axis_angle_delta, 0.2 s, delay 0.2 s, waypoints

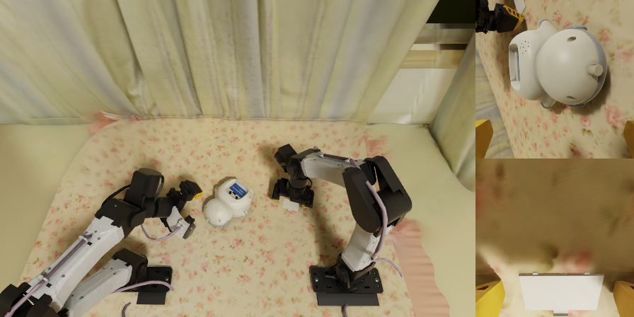R 252 -173 8, -2 0 -100, -27 -96 0, 77. L 180 144 120, 31 -68 -66, -49 48 -73, 93. Camera -169 -1 877, 57 1 -82, 1 -100 -1

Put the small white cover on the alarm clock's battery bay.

right position: -0.1 -0.1 -0.5; rotation: 0.69 -0.08 -0.72 0.2; gripper: 7.6
left position: -1.0 -0.2 -0.7; rotation: -0.56 0.67 -0.48 2.7; gripper: 9.4
